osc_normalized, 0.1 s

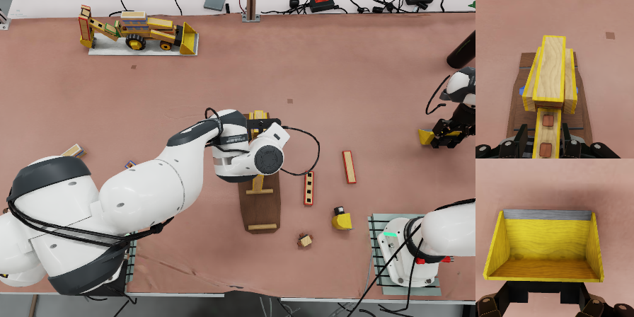R 342 -717 60, -39 0 -92, 0 -100 0, 76. L 315 -17 109, 46 3 -89, 5 -100 -1, 44. Camera -49 27 1057, 31 3 -95, 0 -100 -3

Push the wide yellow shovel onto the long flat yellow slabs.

[0.000, 0.000, 0.000, 0.000, 0.000, 0.000, 0.19, 0.000, 0.000, 0.000, 0.000, 0.000, 0.000, 0.00]
